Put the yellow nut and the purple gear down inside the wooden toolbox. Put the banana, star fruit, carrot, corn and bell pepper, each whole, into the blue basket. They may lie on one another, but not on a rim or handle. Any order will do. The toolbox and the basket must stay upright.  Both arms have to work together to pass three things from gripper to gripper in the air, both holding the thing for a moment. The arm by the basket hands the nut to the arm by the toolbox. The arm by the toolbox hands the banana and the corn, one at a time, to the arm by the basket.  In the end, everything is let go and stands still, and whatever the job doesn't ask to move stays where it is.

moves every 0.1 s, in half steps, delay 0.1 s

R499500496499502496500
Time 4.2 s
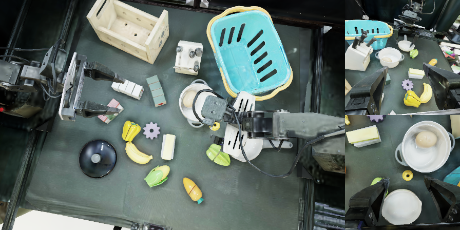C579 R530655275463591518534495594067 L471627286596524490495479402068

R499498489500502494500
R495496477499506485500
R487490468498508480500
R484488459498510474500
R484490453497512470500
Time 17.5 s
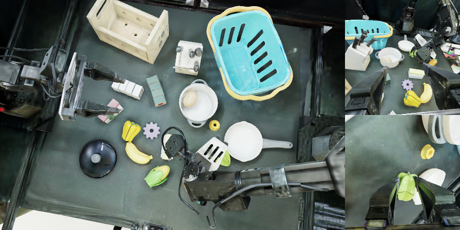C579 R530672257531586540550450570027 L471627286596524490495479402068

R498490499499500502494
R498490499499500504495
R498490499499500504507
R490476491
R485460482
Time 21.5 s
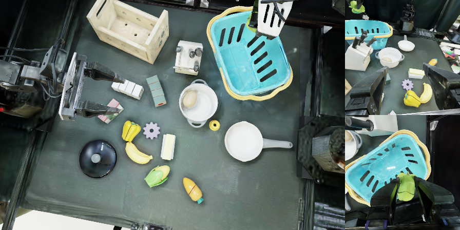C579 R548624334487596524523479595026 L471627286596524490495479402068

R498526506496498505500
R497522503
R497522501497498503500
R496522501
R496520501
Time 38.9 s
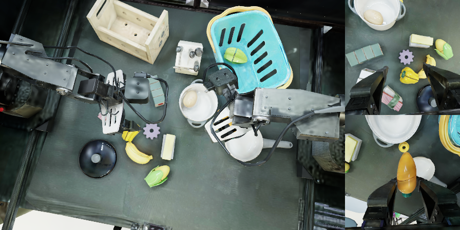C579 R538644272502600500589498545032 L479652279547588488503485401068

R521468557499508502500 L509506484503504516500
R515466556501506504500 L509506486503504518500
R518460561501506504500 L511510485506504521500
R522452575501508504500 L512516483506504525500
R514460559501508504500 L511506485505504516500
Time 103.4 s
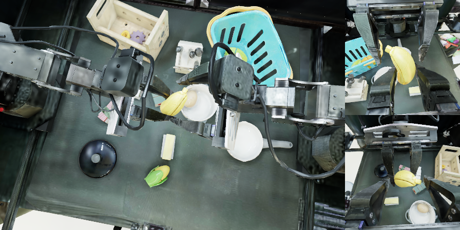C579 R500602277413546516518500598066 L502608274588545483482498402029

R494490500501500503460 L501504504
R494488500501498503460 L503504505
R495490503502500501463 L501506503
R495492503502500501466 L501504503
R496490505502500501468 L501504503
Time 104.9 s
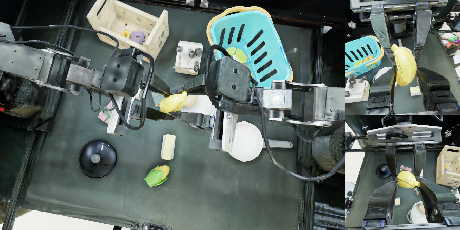C579 R499601275413546515518501598031 L502609275588545483482499402029

R498492506 L500504500
R498492506 L500504500
R498492506 L500504500
R498492506 L500504500
R498492506 L501504498
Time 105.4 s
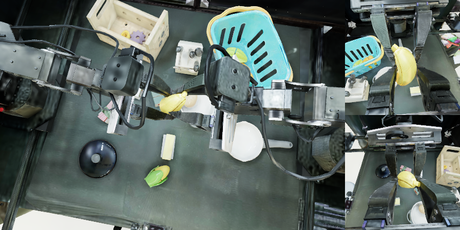C579 R499601276413546516518500598030 L502608275588544484482499402029

R498494506 L501504498
R498494506 L501504498
R498494506 L501504498
R498494506 L501504498
R498494506
R498492506 L500504500
R498494506 L500506500
R500494506
R500492506
R499496504
R500494506 L500506500
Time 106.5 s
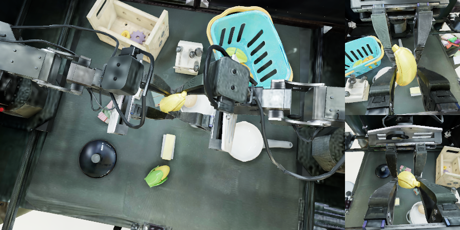C579 R499601275413546516517499598030 L503608275588544484482499402029

R500494506 L500504500
R500494506
R501494504 L500502500502500501528
R501494504 L498502499502500501528
R501496504 L498500499503502499517
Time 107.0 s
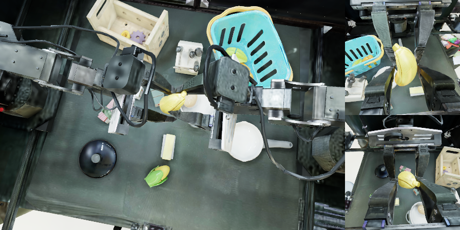C579 R499601276413546516518499598029 L503609275588545484483497401054

L499496497
L501496498
L500494500
L500494500
R515498499 L485496501
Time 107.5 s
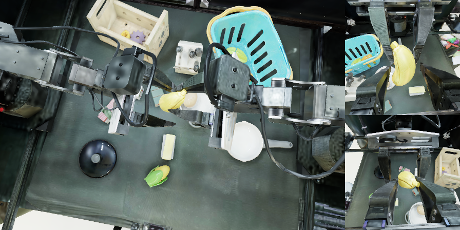C579 R499601276413546516518498598029 L502610275588545483483496401056

R527496501 L471496499
R544502508491508495490 L459506489502494507500
R558514517485516489490 L453518476499484516500
R564524536480524485490 L456538456502482526510
R564530548477530482490 L463548448503482528510
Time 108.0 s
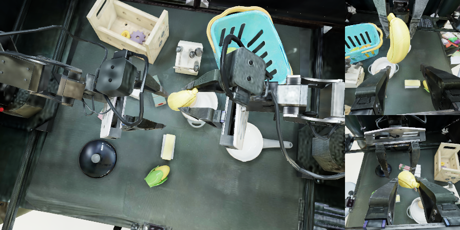C579 R506600279415549519525505597029 L494615271583554489494490401061

R544528531482520486490 L482528471505488516506
R542530533482520486490 L493526470503484516500
R544534538478524484490 L495532465499478523500
R536528531481518487490 L497522470501486517500
R534528537481520487490 L497524465498486518500
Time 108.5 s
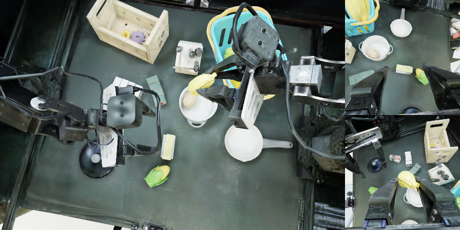C579 R515605288425561525543515589029 L490626263572569499510489401066

R535526541477524486490 L498534461495478522500
R525520532483518488490 L498522468497484516500
R526524536481520487490 L496526461498484518500
R529530541475524486490 L495534456495478522500
R523526533481518487490 L497524470497484516500
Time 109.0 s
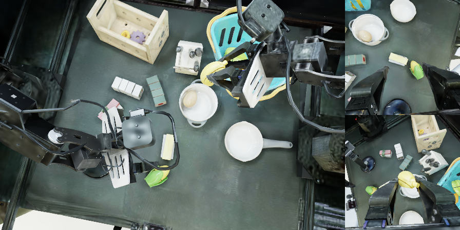C579 R521609296435571527557523579029 L489636256558581507529487405066

R525526538479520487490 L497524463496486518500
R529528541478524484490 L497532459494480523500
R523524533481518487490 L498522468496484518500
R526526536481520487490 L495526463496484518500
R529530541475524486490 L495532456494478523500
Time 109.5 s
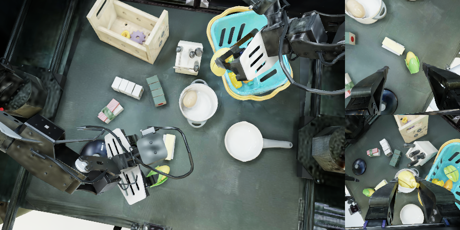C579 R526613305445579526571527565029 L487645248542590511544490411066

R522526530481518487490 L498522468496484518500
R526526536481520487490 L497524463494484517500
R527528538477522486490 L497534459492480523500
R524524531481518487490 L498522468495486515500
R528524537479520487490 L499520472495486515500
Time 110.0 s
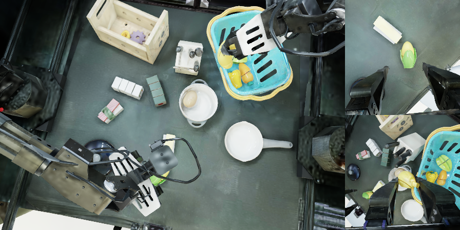C579 R532618314457588522583528548029 L485656240523597512559496420066

R529528539475524486490 L500524468494484517500
R538532550472530482490 L501526473496488513500
R541534556472532482490 L504522482498494506500
R538532550472528482490 L505504491
R533528540473524485490 L508492496
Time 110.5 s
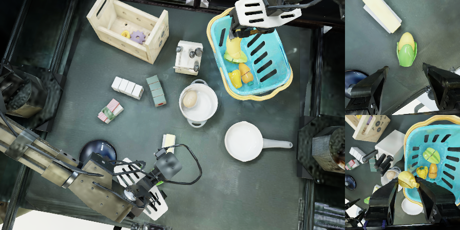C579 R539624325471595513594525525029 L483665236512599511566500425066

R527522532478520489490 L508482496
R520518523482516490490 L508480496
R517512518486514491490 L508480496
R514510515488510492490 L507480498
R513510513491508495490 L507480498
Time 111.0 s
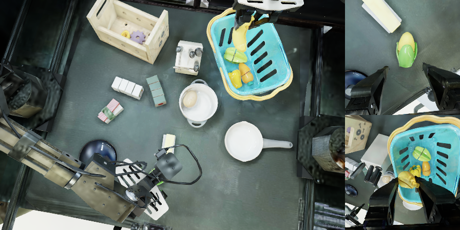C579 R543627331479598505597520511029 L484665235512599511567500425066

R511508510491508495490 L507480498
R509506503493506496490 L507480498
R509506503493506496490 L507480498
R509506505493506496490 L507482498
R510506508493506496490 L504486499
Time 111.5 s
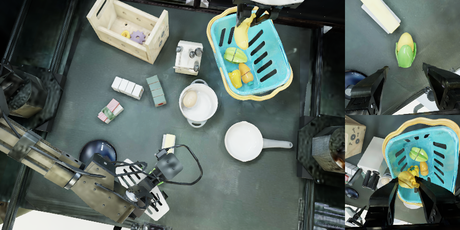C579 R545628334482598501598518505029 L484664235513599511566500425066

R508504503494504498490 L503488499
R505502497 L503488499
R504498495 L502488501
R502500494 L502488501
R502500494 L501490498
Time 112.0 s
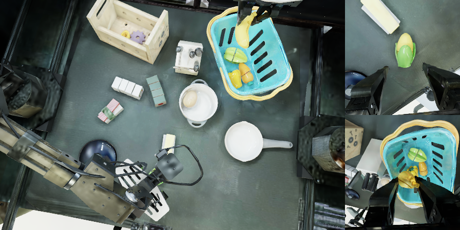C579 R545629335483598500598517503029 L484664235513599511566499425066

R502500494 L500492500
R502500494 L500492500
R502500494 L500492500
R504500495 L500492500
R502500494 L503490499
R502500494 L500494500
R502500494 L502494501
R502500494
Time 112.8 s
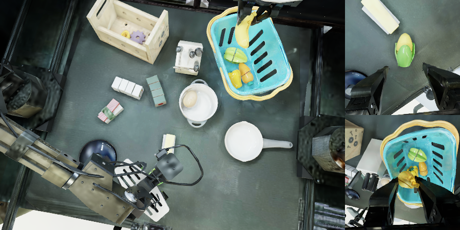C579 R545629335483599500598517503029 L484663235514598511566499425066

R502500494
R502500494
hold
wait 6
R498512506499500502490 L501508498
R496522513500500506490 L500518500500498500500
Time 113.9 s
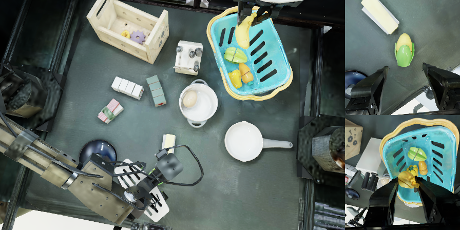C579 R545629335483598500598517503029 L485662235514598510566499425066

R493552521500498513490 L503532503
R492576525499496516490 L501548504499496502500
R494574523497498516490 L497552508501496503500
R497576516498498512490 L496554511503496505500
R499582508497498508490 L498554514504496506500
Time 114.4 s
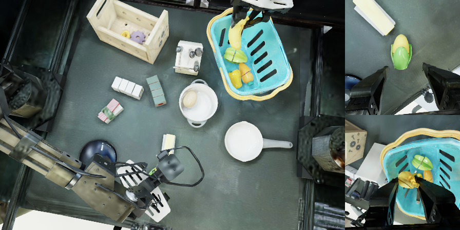C579 R543640339472596499596528505029 L486666234516598508566495425066

R497588503 L497554516504496506500
R500580500 L497552516503496505500
R501572498 L497548516503496505500
R503552499 L498540518503496505500
R503538499 L498534518503496505500
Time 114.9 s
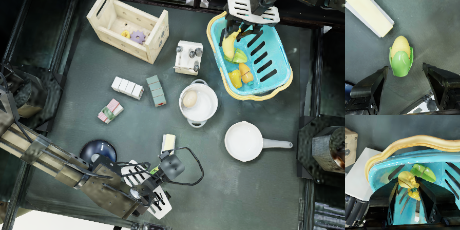C579 R543655340470595498595530505029 L487672234516598508566496425066

R503522497500500500518 L494530517504496506495
R503514497500500500518 L493526515504496506495
R503508497500500500514 L493524515504496506494
R503508497 L494522513503496503494
R501506496 L494522513503496503494
